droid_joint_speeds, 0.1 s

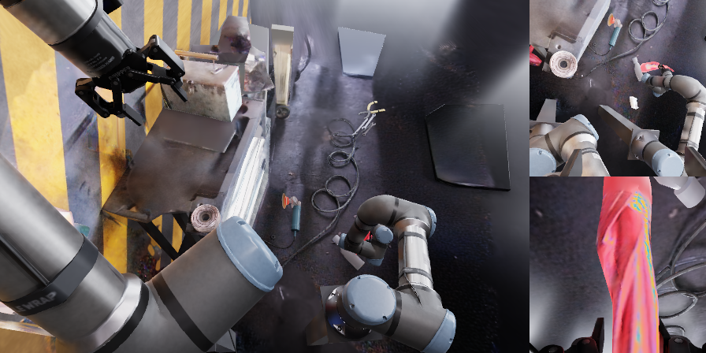R joints -116 -201 -69 35 92 -186, 516 -631 343, 53 -21 -82, 33 94 -2, 45. L joints -51 -72 -48 -157 71 28, 241 163 1530, 11 -33 -94, 19 -92 34, 87. Camera -126 5 1850, 57 -2 -82, -6 -100 -2

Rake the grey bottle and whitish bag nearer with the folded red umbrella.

[0.04, 0.01, -0.12, 0.06, -0.01, 0.03, 0.93, 0.00, 0.00, 0.00, 0.00, 0.00, 0.00, 0.01]
